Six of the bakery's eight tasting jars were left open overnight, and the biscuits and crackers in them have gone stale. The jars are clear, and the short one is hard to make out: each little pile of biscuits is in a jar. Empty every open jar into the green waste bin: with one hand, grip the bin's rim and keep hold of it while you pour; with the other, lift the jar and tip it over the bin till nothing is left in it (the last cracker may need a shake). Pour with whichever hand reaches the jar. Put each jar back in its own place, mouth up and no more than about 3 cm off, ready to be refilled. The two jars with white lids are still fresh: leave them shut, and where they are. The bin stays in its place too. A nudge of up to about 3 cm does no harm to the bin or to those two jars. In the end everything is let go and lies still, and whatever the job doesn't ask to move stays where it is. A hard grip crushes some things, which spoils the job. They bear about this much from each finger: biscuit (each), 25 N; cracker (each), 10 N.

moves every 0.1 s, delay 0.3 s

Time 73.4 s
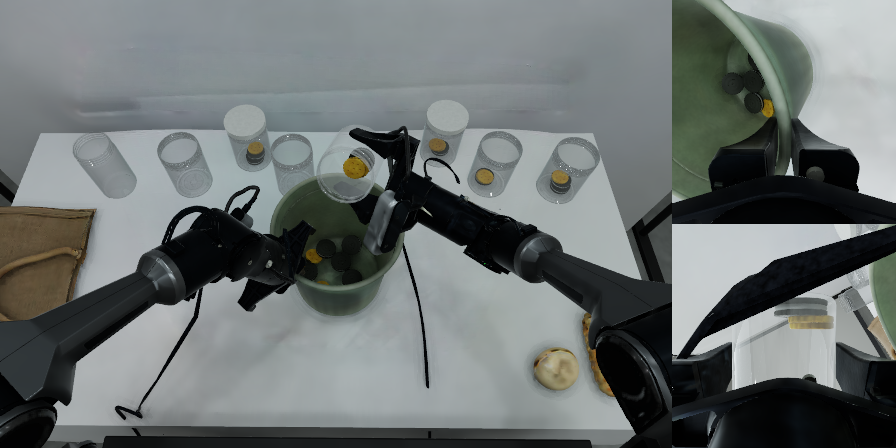C561 R500636353419501559475590464082 L481670325523594525437534430009

R501495497553502466490
R501494497557502462490
R501494497559502461490
R501495498555502464490
R501496499551502466490
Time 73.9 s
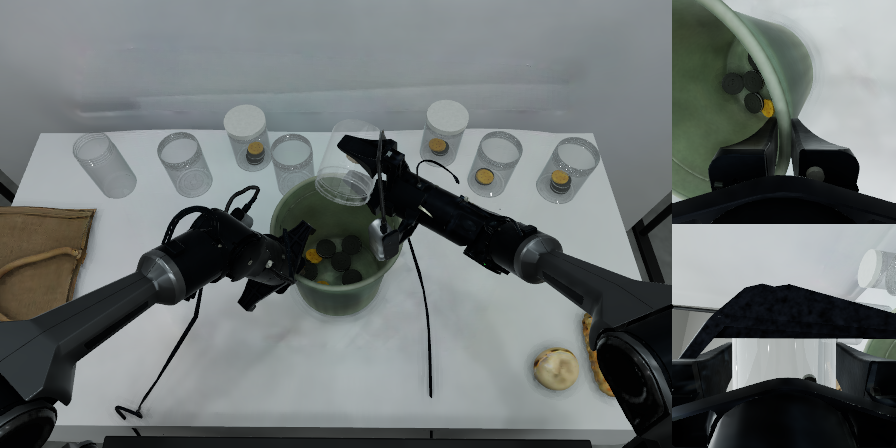C561 R500636353419501558513598516082 L481670325523594525437534430009

R501497499533501479490
R502496499517501490490
R502497499506500498490
R501497498
R501496499
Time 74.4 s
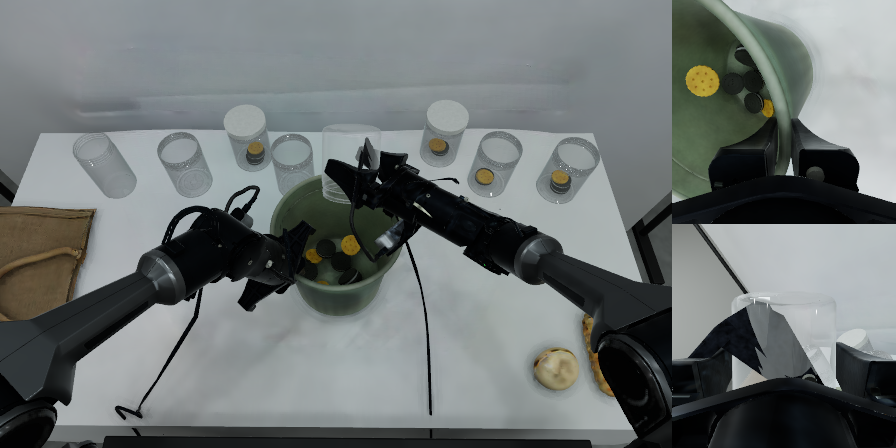C561 R500635352418501558548556568082 L481670325523594525437534430009

R501496498
R502497499
R501498499
R501498499
hold
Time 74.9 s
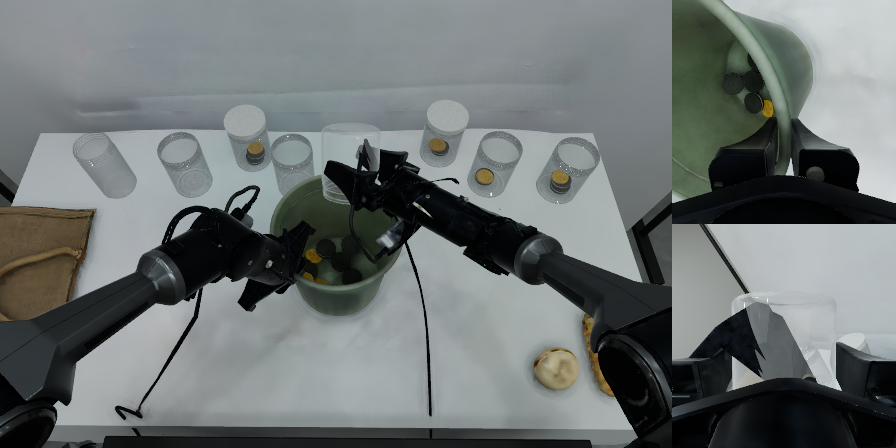C561 R500635352418500557549551570082 L481670325523594525437534430009

hold
hold
hold
hold
R500500500484500510490
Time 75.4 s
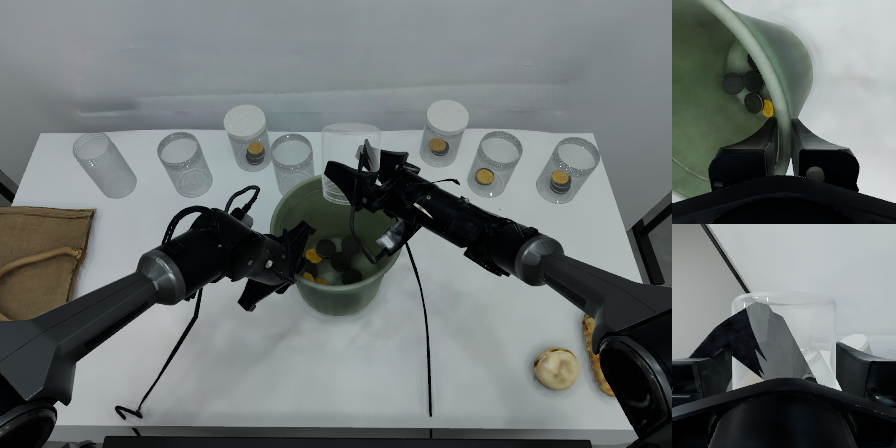C561 R500634352418499557549552570082 L481670325523594525437534430009

R500500501469499521490
R500501501453499532490
R500501501445498537490
R500502501441498540490
R500502501439498541490
R501503502451499533490
R503504504464499524490
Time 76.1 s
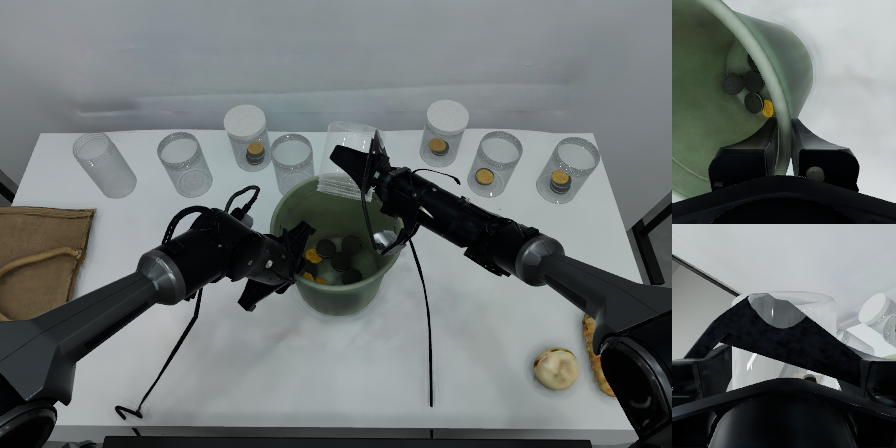C561 R500634352418499558524590536082 L481670325523594525437534430009

R508506509473501516490
R513509515476502514490
R519514522477503512490
R523517528478504510490
R526518531479505509490
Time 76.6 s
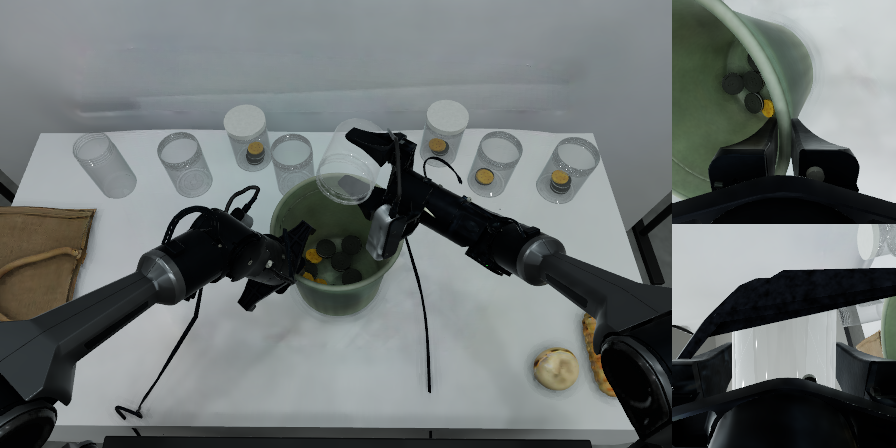C561 R501634353420499559484597481082 L481670325523594525437534430009

R526518532481505508490
R526519532481505507490
R527521533481505507490
R526523534481505507490
R525524534480505508490
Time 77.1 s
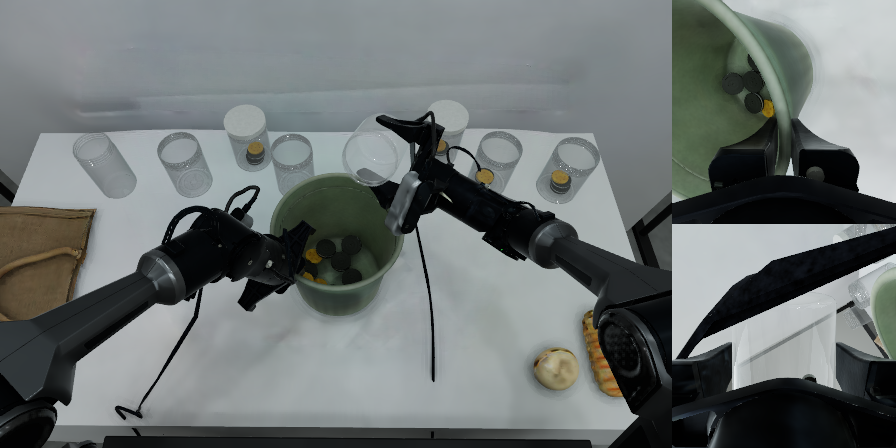C561 R511639363423504564468585457082 L481670325523594525437534430009

R524526534480505508490
R523527533480506508490
R520530532481507509490
R518533531481508509490
R515536529482509509490
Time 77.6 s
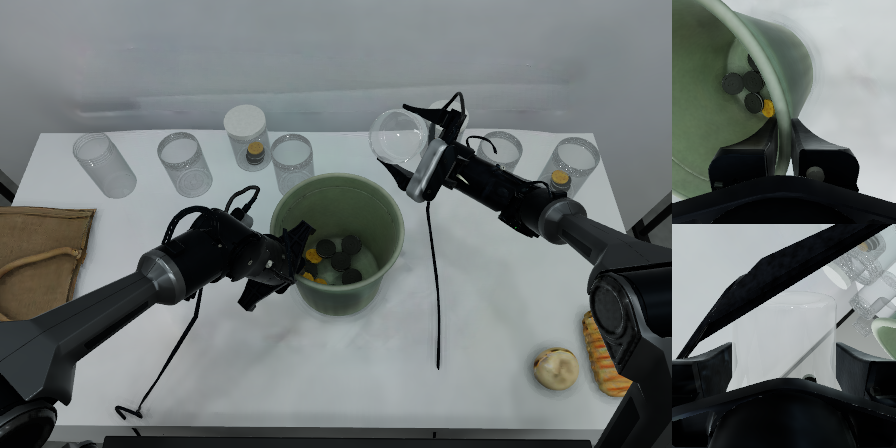C561 R521646375427510567455567441082 L481670325523594525437534430009

R513538528482510509490
R511539527484511509490
R509540526484512510490
R506541524485513510490
R504541522485513510490
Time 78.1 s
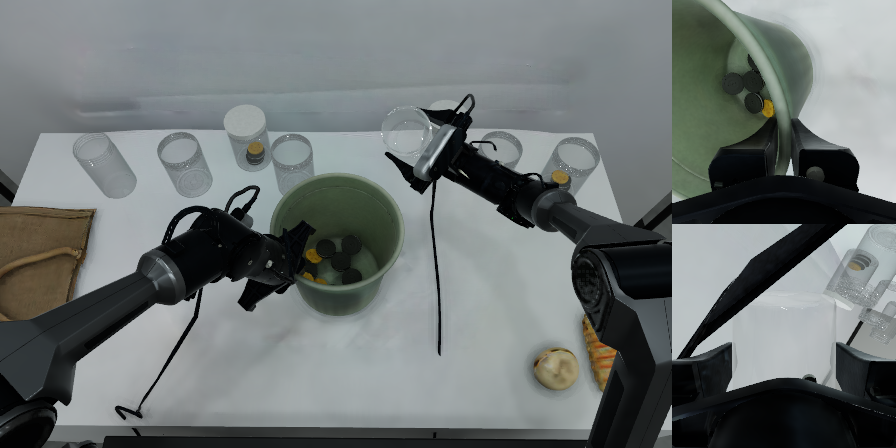C561 R526659385432518571441545433082 L481670325523594525437534430009

R499541519486512509490
R497541518486512509490
R497541516487512509490
R496542515488512510490
R496542512489510509490
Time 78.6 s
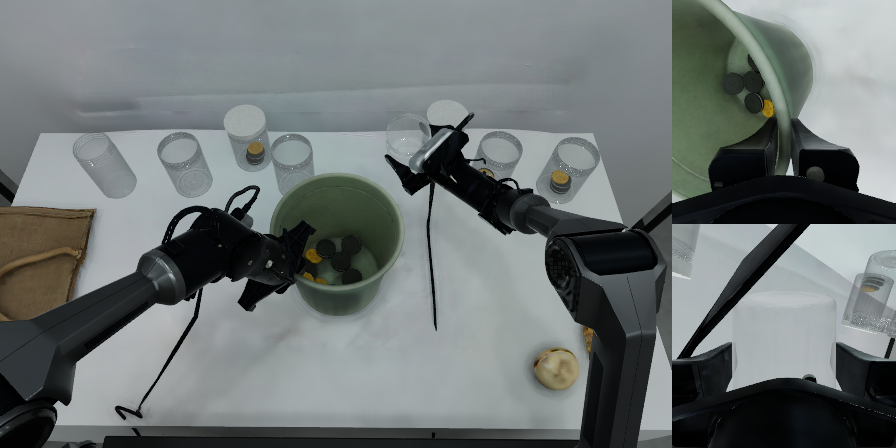C561 R529675393442524578425523438082 L481670325523594525437534430009

R497540510491509507490
R497530507493506504490
R498525506496504503490
R498521504497503502490
R498519504498502501490
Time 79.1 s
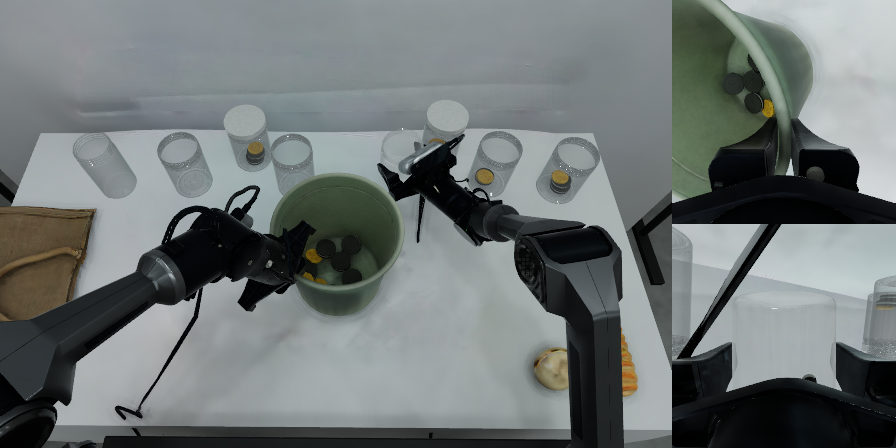C561 R528692397451529582415505448082 L481670325523594525437534430009

R497516503498501501490
R496511502
R496509502
R496508502
R497509502
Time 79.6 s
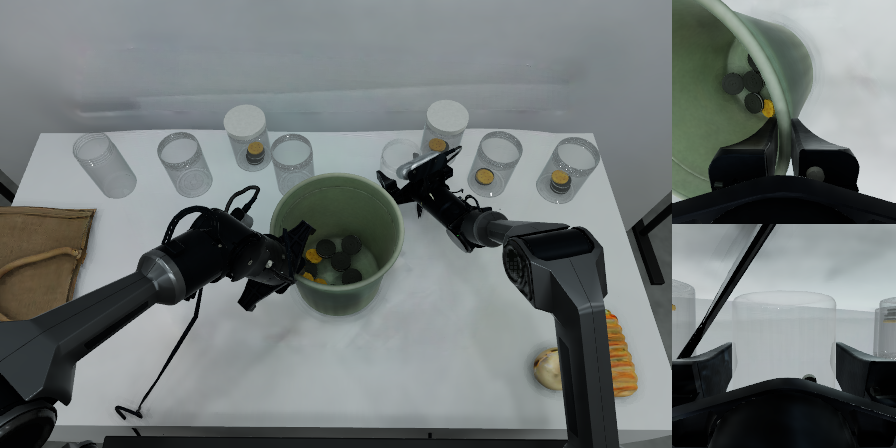C561 R528700397454532583412500452082 L481670325523594525437534430009

R497509501501500500490
R497509501
R497506501
R496503501
R496501501
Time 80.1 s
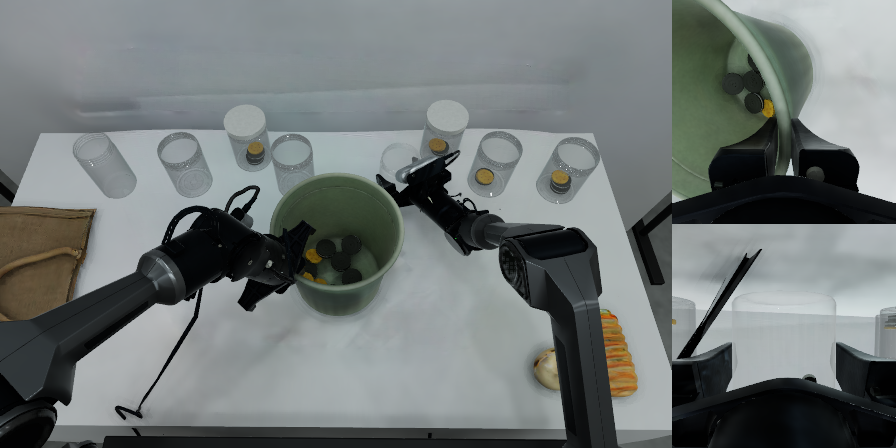C561 R528703397455532583412499452082 L481670325523594525437534430009

R496501501
R496501501
R496501501
R497501501
hold
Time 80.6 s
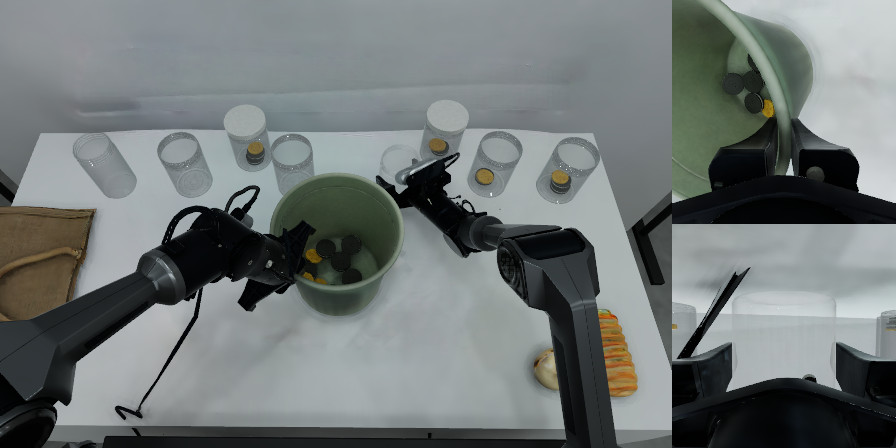C561 R528704397455532583412499453082 L481670325523594525437534430009

hold
hold
hold
R500501500500500500519
R500501500500500500519
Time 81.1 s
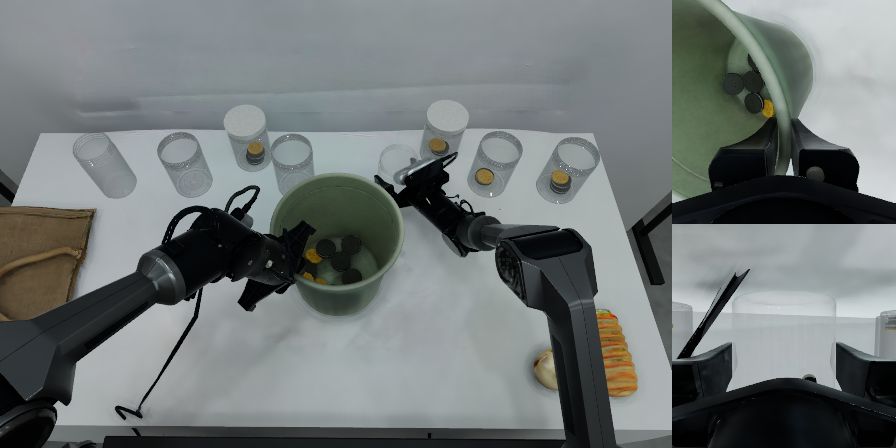C561 R527704398454531583412499452082 L481670325523594525437534430009

R500500499500500500516
hold
hold
hold
hold
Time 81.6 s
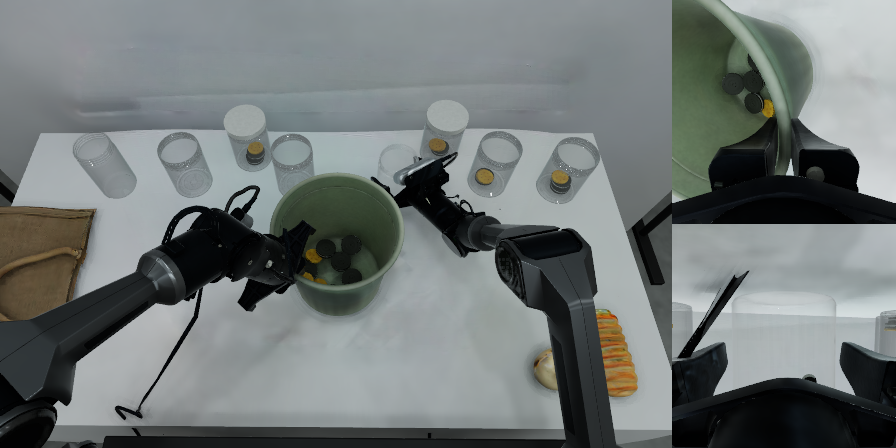C561 R527704398454531583412500452099 L481670325523594525437534430009

R504498493
R508495487
R514491479
R519485475
R524483473501502500500
R528482473501503500500
R531483476501506500500
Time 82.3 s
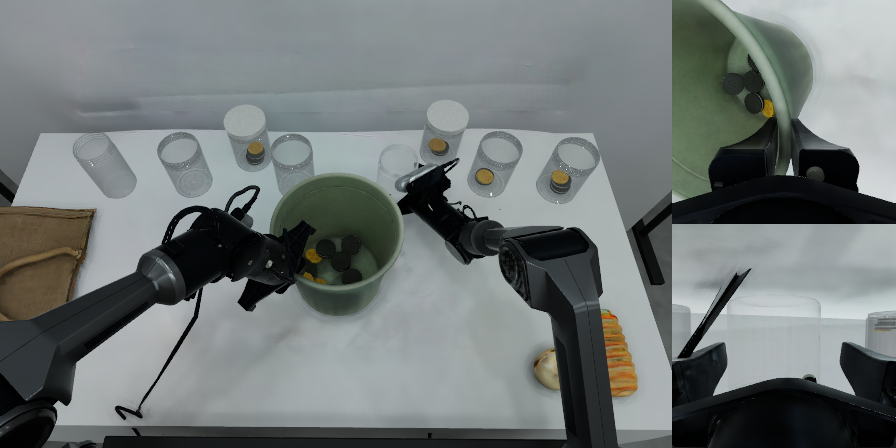C561 R528703392453532582413499451099 L481670325523594525437534430009

R534485478501508501500
R539486483501510501500
R542488486501512500500
R544488490500513500500
R545488493500513500500
